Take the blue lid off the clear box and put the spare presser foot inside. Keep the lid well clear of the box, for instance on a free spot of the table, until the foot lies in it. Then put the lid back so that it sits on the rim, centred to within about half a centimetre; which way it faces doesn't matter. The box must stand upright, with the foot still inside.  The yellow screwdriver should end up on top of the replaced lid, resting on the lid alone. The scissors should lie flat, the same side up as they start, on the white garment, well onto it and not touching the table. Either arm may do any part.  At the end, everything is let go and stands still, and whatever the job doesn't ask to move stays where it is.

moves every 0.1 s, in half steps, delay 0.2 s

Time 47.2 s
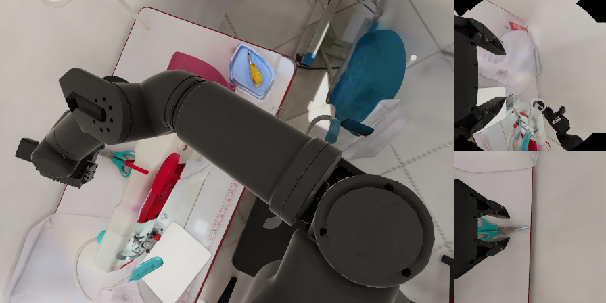C580 R363695255464592515537499593055e454593267 L401652137436556552563499578108e525618094

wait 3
R500518500500498500500
R501536502
R505546502501496497500
R507544501
R505532502
R505524502
R504512503500500500460
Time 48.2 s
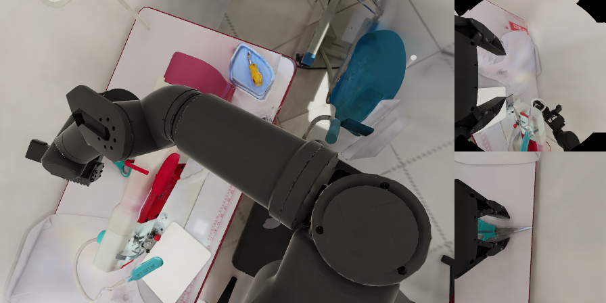C580 R362703255464592514535499594055e454597262 L401652137436556552563499578108e525618094

R503506501500500500460
R503502501500500500460
R505504506502500499473
R505506506502500499477
R505506506501500497477
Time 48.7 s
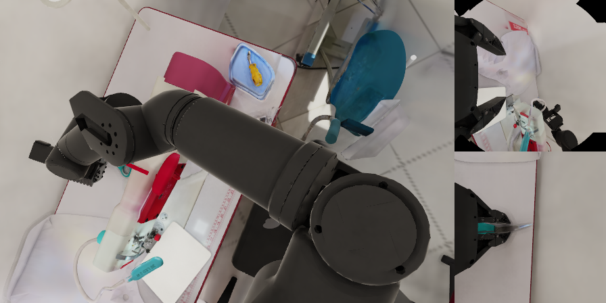C580 R362704254463592514535500594024e454599261 L401652137436556552563499578108e525618094

R505504506501500497477
R507504506
R506504504
R506504504
R506504504
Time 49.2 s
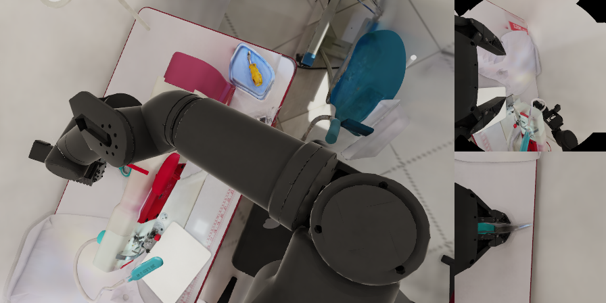C580 R362704254463592514535500594024e453599261 L401652137436556552563499578108e525618094

R504504505
R504504505
R504504503
R504504503
R504504503
R504504503e505508506
R504504503e505508506
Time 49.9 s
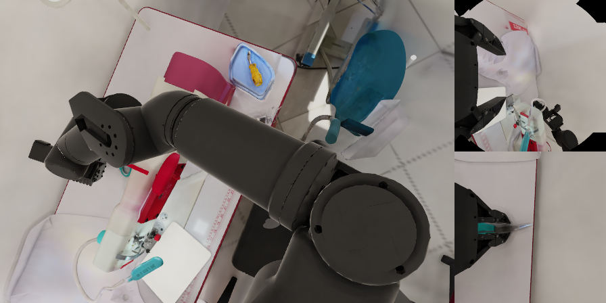C580 R362704254464592514535500594024e453599260 L401652137436556552563499578108e525618094

R505506502
R505504502
R505504502
R505504502
R504504503
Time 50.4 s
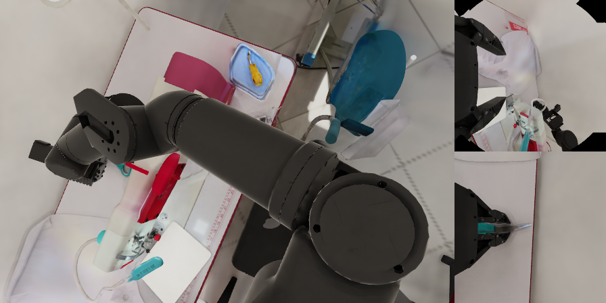C580 R362704255463592514535499594024e454599261 L401652137436556552563499578108e525618094

R504504503
R511484508
R518464514501498497490
R525438539498494496490
R529418557496490497490
R535422589497486499490
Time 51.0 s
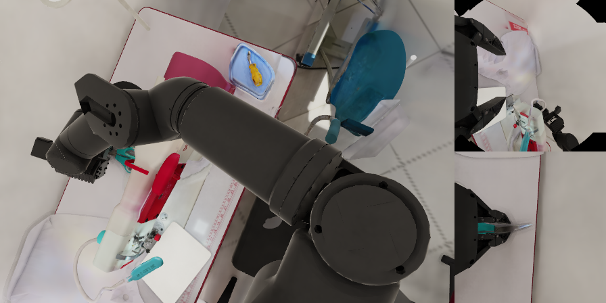C580 R368700258467593514532497595024e458595270 L401652137436556552563499578108e525618094

R540432598497482499490
R543452610498482501490
R543464615498480505490
R548482617498480505490
R550492616496482506490
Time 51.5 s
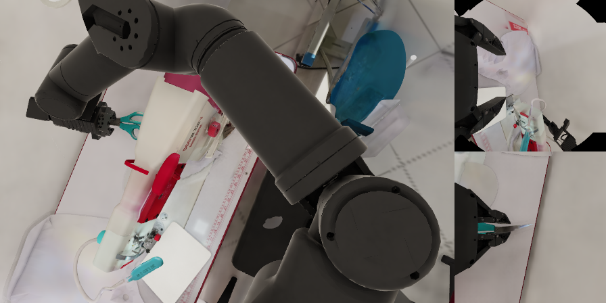C580 R379688281467594507518499598024e468584289 L401652137436556552563499578108e525618094

R556506609498486505490
R559514607500490504490
R555520593499492503490
R553522588499496503490
R545526576502498504490
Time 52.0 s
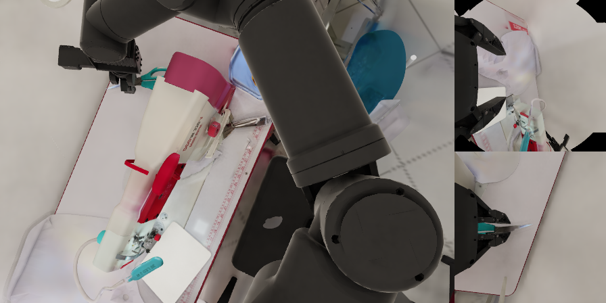C580 R394690310463593501503500600024e483581301 L401652137436556552563499578108e525618094

R544530570
R535530552501498502490
R531528547
R520528533
R512526525
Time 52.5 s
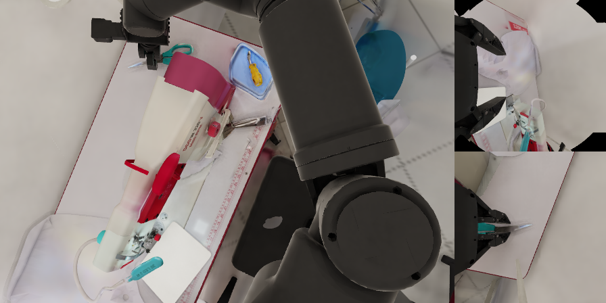C580 R407698327462592501500499600024e491584304 L401652137436556552563499578108e525618094

R503520512
R498514505
R494504501
R493498499
R494498496
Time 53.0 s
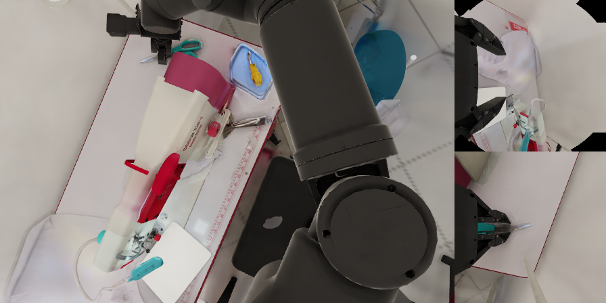C580 R410704333462592501501499600024e491587304 L401652137436556552563499578108e525618094

R494498496
R494498496
R494498496
R494498496
R494498496
R494498496
R496500497
R496500497
R496498497
R496500497
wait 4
R499498498500500500535
R500498500500500500535
R500498500500500500530
R501496502500500500513
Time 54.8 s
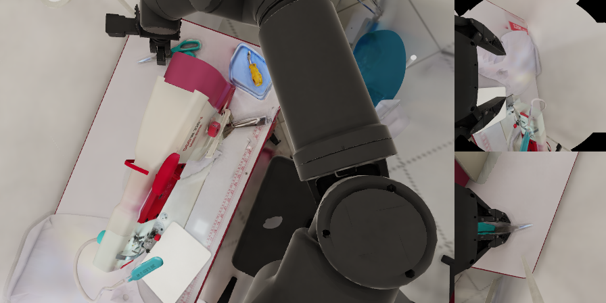C580 R410704332461592501500499600045e492588304 L401652137436556552563499578108e525618094

R502494504502500508500
R502494504501500515500
R508494503499500525500
R507492501500500533500
R514496502500502533500
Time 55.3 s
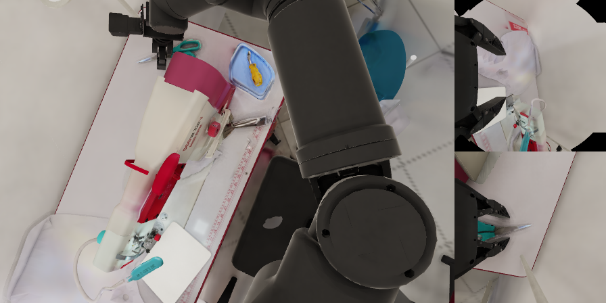C580 R409703332453588501500499600057e496588305 L401652137436556552563499578108e525618094

R514500498499502531500
R513504499498502528500
R513506500499502525500
R512508503500500520500
R512512503500500513500
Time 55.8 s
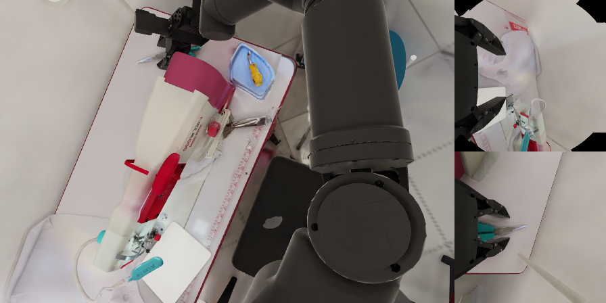C580 R409701332429571501500499600057e509592308 L401652137436556552563499578108e525618094

R508512503500502509500
R502514499
R500508500501500502460
R498500501501500502460
R499500503500500500460
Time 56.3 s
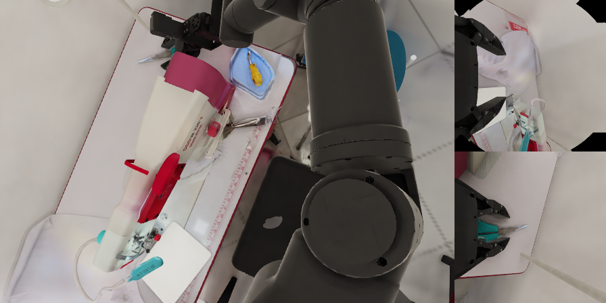C580 R411704332423564501501500600053e511597306 L401652137436556552563499578108e525618094

R504502503502500499470
R504504503502500499476
R504504503500500500476
R504504503500500500476
R503486501
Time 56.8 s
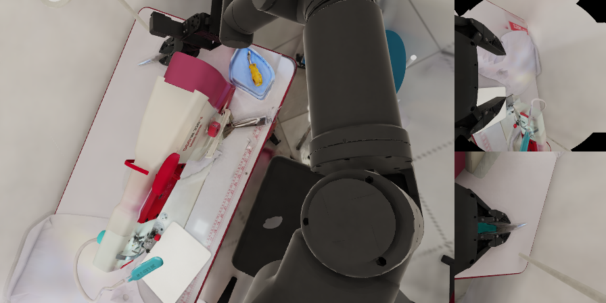C580 R410703332422563501501499600025e511597306 L401652137436556552563499578108e525618094

R503470501
R499464503
R492466502
R494480501
R494488501
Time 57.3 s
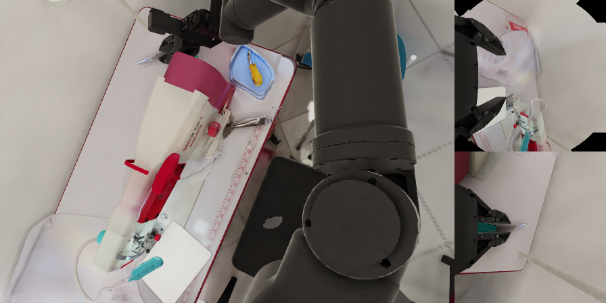C580 R412700332423564501501499600025e513594308 L401652137436556552563499578108e525618094

R496494500
R496494500
R496494500
R496494500
R496494500
R498496501
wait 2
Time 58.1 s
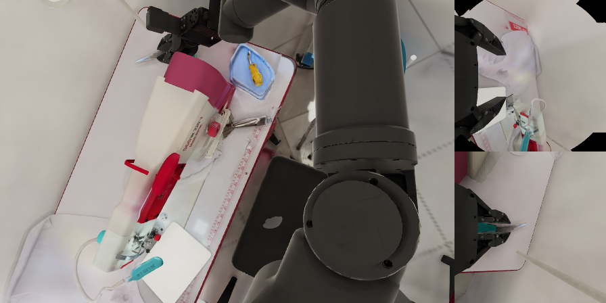C580 R411698332423563501501499600025e514593308 L401652137436556552563499578108e525618094

hold
R516488501
R533476504
R564460510
R586446508499500498490
R604438511
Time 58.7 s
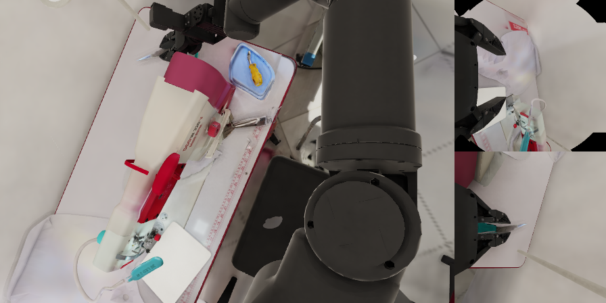C580 R416694332422563501500499600025e520590308 L401652137436556552563499578108e525618094

R607434507
R614438504500500500490
R615442501
R615446499500498500490
R618452493
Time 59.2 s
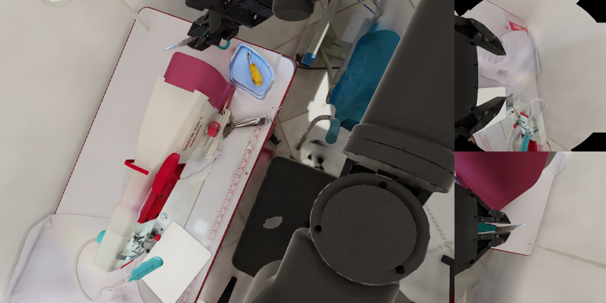C580 R444680333423564500499499600025e548578305 L401652137436556552563499578108e525618094

R622462487500496500490
R624470477500494500490
R623482466500494500490e574476432
R625492455500492500490e567484431
R606496435498488501490
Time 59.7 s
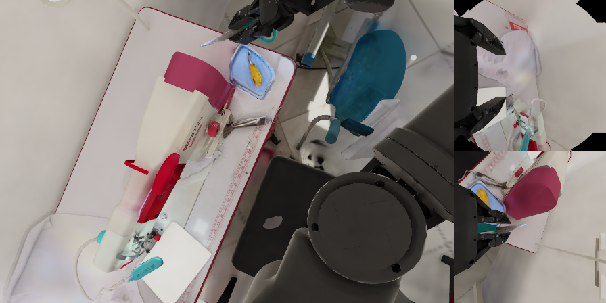C580 R474669328423564495493499600025e571569291 L401652137436556552563499578108e525618094

R592502419498486501490
R560510397498482501490
R533516383499480498490
R497516376497476499490
R478518373497476499490e509508487
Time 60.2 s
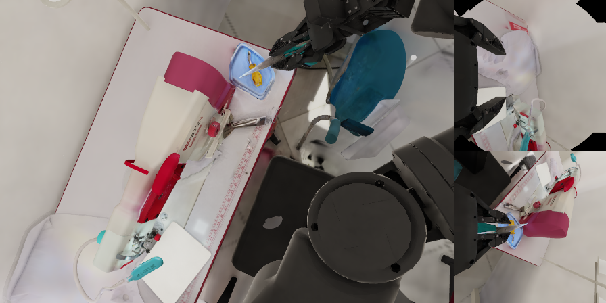C580 R496670308424564484478498598025e582565278 L401652137436556552563499578108e525618094

R459520376498476501490e505518496
R446518382499478503490
R442520381498478501490
R441520380498478501490
R438520379498478501490
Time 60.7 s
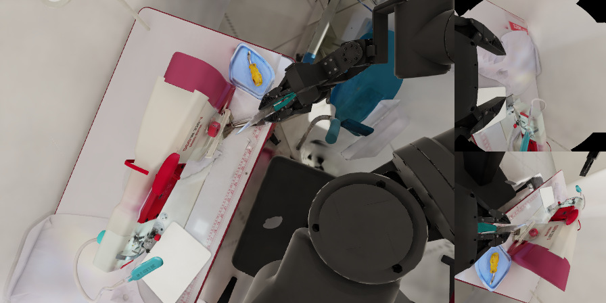C580 R489675277430564469458498591025e582567278 L401652137436556552563499578108e525618094

R438520379498478501490
R438520379498480501490e447552556
R438520379498482501490e425556566
R437518380496484502490
R442520377498484501490
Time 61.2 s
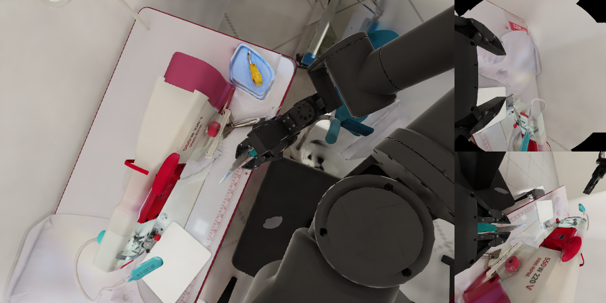C580 R474681248436564458444498583025e568576292 L401652137436556552563499578108e525618094

R452522383500484500490
R479514417499484498490
R479522413499486498490
R457528399
R449524369498492501490
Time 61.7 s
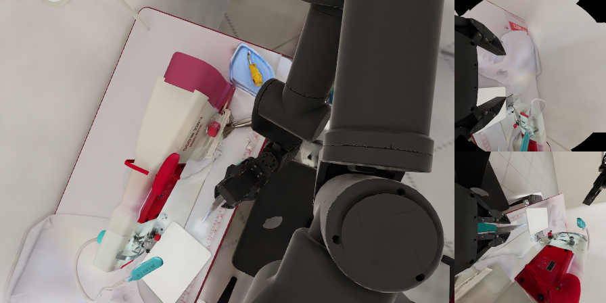C580 R460686224439564452437498577025e523585309 L401652137436556552563499578108e525618094

R450526371498496501490
R445524373498502501490
R438522379498508501490
R434520383499514503490
R426516400499524503490
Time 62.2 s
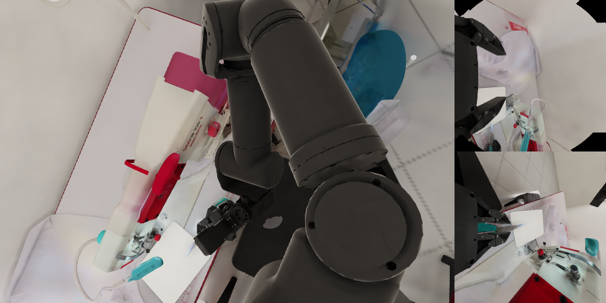C580 R446693196439564454438497578025e490604296 L401652137436556552563499578108e525618094

R424512410498530501490e468582400
R427510435499534503490e486572409
R433506452496536502490
R444508471498534501490
R453506480498530501490
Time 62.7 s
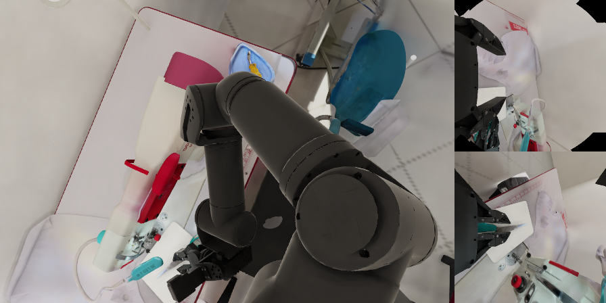C580 R426697176427563472460495592024e478623274 L401652137436556552563499578108e525618094

R466512489498524501490
R472514493498520501490e521534461
R480512496500514500490e525530473
R489512496499510498490
R494506496
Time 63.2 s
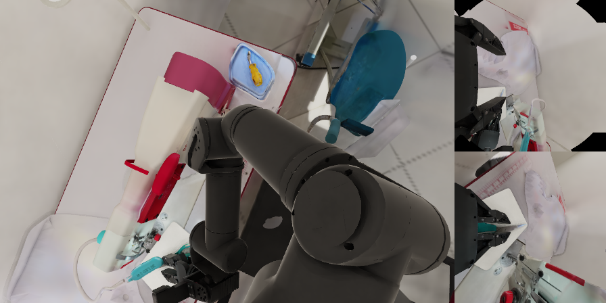C580 R416700174422562489482495598024e479632261 L401652137436556552563499578108e525618094

hold
hold
hold
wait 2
R502500499500500500529
R502500499500500500529
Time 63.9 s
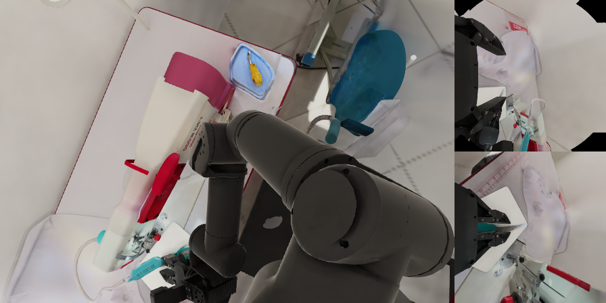C580 R415701173422562491485496599024e481634258 L401652137436556552563499578108e525618094

R502500499500500500525
R502498499500500500510
R510484498500490500507e514500520
R520470495500482500505e511492537
R542472509497470499529
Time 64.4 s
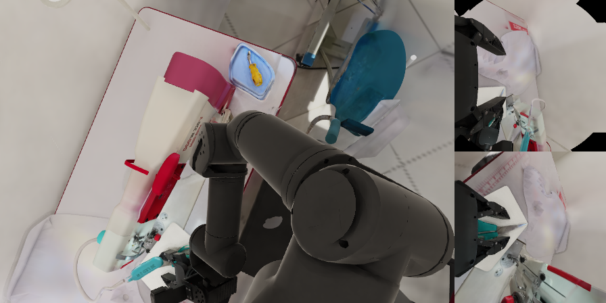C580 R415700173422562490483495598052e481633260 L401652137436556552563499578108e525618094

R560476514498458501527
R578478547503458501537
R588470565500460500525
R573474572500470500522
R557478564502478499512
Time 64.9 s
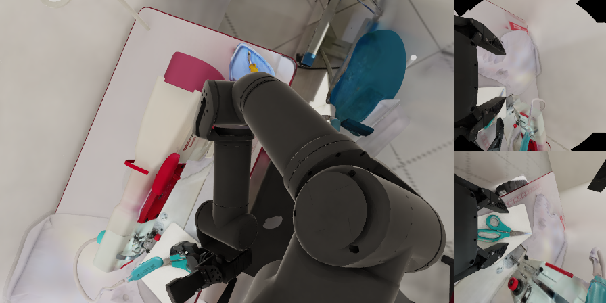C580 R431694176430562464453497588088e485625277 L401652137436556552563499578108e525618094

R537484542500486500508
R520490528501494502500e527478529
R510494511
R504496503
hold
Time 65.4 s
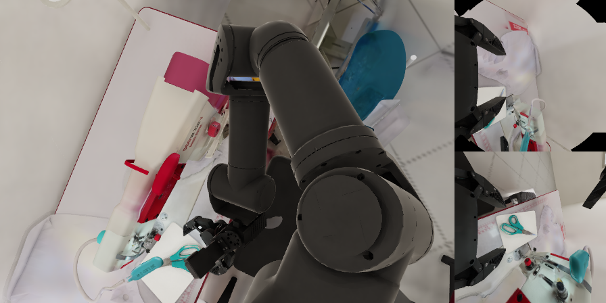C580 R442690188436562455440497580107e493613293 L401652137436556552563499578108e525618094

hold
hold
hold
hold
hold
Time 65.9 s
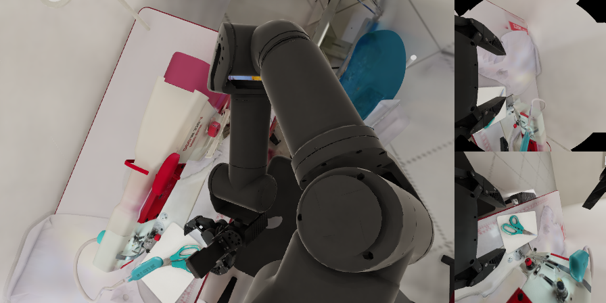C580 R442690188436562454440497580107e494613294 L401652137436556552563499578108e525618094

hold
hold
hold
hold
hold
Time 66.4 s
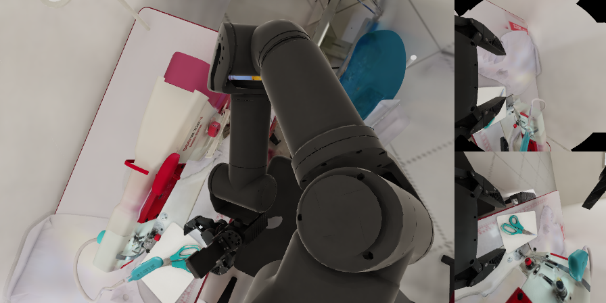C580 R442690188436562454440497580107e494613294 L401652137436556552563499578108e525618094

hold
hold
hold
hold
hold
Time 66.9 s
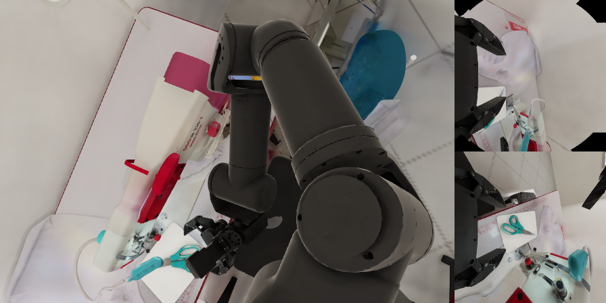C580 R442690188436562454440497580107e494613294 L401652137436556552563499578108e525618094

done
